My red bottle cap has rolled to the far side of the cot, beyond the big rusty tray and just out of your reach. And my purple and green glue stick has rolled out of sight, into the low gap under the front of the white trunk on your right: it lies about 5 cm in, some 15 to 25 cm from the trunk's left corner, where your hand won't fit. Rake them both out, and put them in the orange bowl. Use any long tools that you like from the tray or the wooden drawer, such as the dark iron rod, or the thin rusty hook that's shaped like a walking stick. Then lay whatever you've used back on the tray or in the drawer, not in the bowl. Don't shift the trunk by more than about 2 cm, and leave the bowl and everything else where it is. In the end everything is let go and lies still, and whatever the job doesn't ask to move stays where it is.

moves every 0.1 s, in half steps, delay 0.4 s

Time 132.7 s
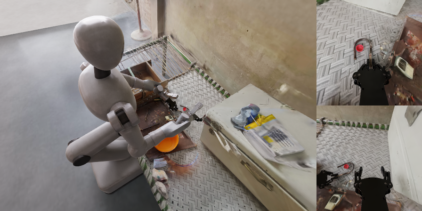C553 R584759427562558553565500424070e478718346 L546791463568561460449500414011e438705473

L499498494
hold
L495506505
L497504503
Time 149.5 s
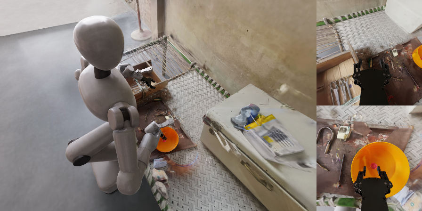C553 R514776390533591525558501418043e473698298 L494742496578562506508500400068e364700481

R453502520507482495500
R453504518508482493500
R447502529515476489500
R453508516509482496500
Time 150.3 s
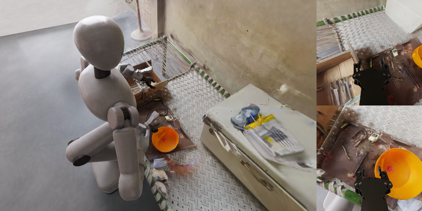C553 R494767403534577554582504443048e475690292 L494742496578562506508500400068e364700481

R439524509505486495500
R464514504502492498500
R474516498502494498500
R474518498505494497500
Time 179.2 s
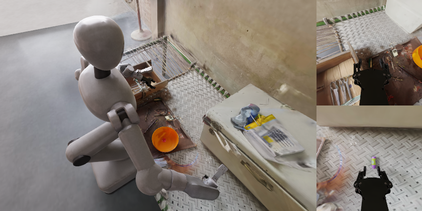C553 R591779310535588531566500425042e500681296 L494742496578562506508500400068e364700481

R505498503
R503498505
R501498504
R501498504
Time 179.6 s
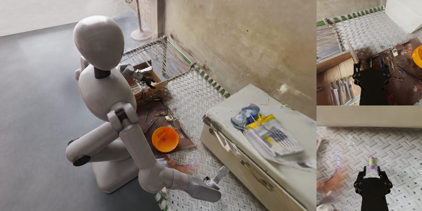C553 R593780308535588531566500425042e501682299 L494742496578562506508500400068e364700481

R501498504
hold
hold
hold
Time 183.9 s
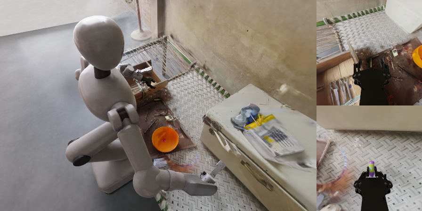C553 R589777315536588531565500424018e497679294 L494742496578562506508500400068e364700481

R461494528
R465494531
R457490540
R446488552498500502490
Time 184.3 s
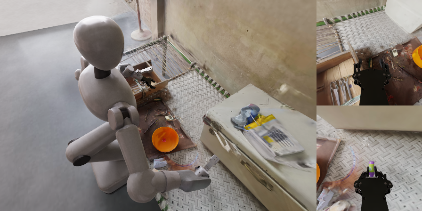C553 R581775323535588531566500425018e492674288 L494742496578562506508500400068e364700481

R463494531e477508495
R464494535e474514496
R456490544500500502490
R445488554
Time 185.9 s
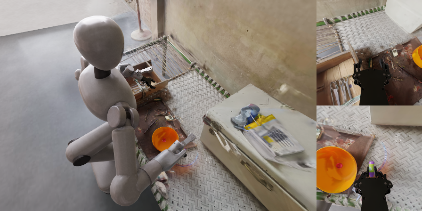C553 R546768355531592526566499425018e475679285 L494742496578562506508500400068e364700481

R465496537e501506504
R465502537502498502490e507506506
R459506538
R445508554500500502490
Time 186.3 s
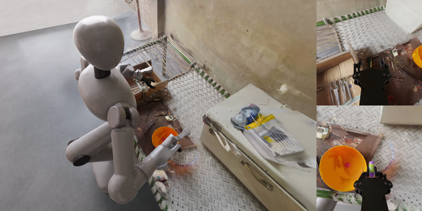C553 R538768363530592525566499425018e471685288 L494742496578562506508500400068e364700481

R466504535
R477524530e515508507
R479546522e521508509
R473548519
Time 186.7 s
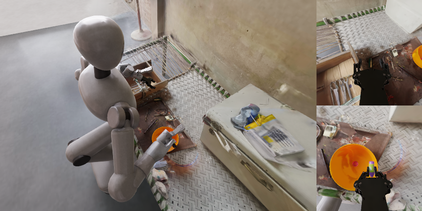C553 R530768370529592525566499425018e470688289 L494742496578562506508500400068e364700481

R487544513
R496542507
R497536503
R499528504
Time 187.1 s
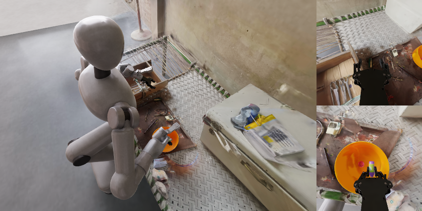C553 R523774376529593525566500425018e470692292 L494742496578562506508500400068e364700481

R499524504
R500514502
R500512500
R502512500
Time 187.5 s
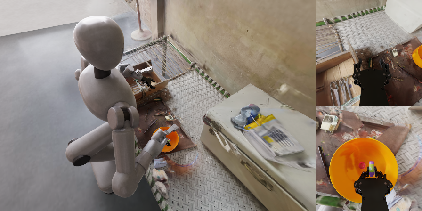C553 R521783378529593525566500425018e470695295 L494742496578562506508500400068e364700481

R502514500
R504514501
R502514500
R502508500
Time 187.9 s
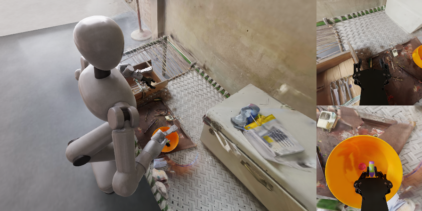C553 R521786379529593525566500425018e470696296 L494742496578562506508500400068e364700481

R502504500500500500514
R504500501500500500513
R502500500500498500510
hold
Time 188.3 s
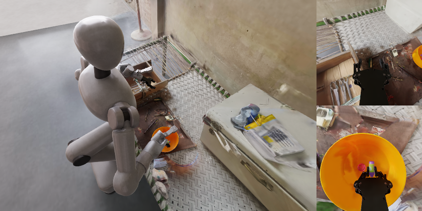C553 R521789379528593525566500425018e470697297 L494742496578562506508500400068e364700481

hold
hold
hold
hold
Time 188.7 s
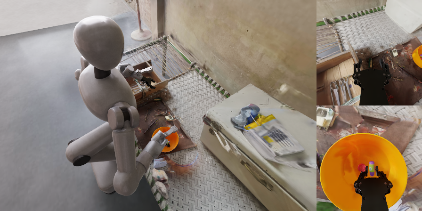C553 R521789379528593525566500425029e470697297 L494742496578562506508500400068e364700481

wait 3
R500454500500500500511
R500408500500500500511
R509390506503500495520
R512394509506500491515
R518400512511500488526
R524406513514500485519
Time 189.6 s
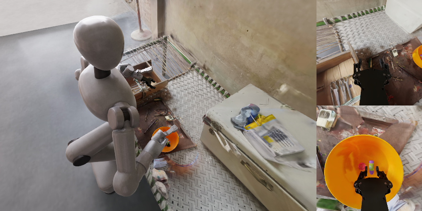C553 R521787379528593525567500425032e471696296 L494742496578562506508500400068e364700481

R515448507508502492512
R502484502e508488492
Re510490494
hold
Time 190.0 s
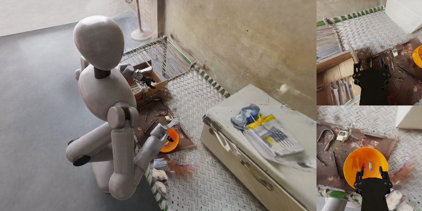C553 R524765381533590529567499426057e469691292 L494742496578562506508500400068e364700481

hold
hold
hold
hold
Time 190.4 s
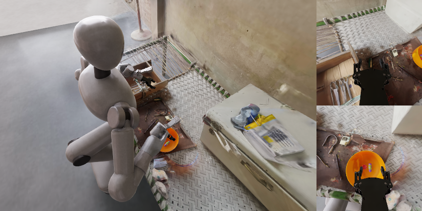C553 R526758382537588531566499425068e470688290 L494742496578562506508500400068e364700481

hold
hold
hold
hold
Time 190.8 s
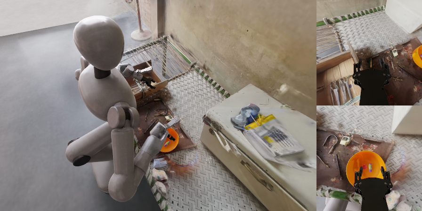C553 R525758382537588532566499425068e470688290 L494742496578562506508500400068e364700481

hold
hold
hold
hold
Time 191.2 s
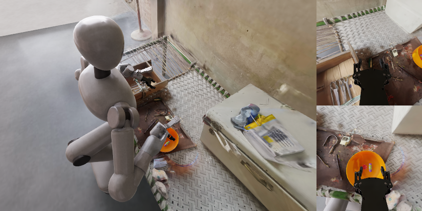C553 R525758382537588532566500425068e470688290 L494742496578562506508500400068e364700481

done
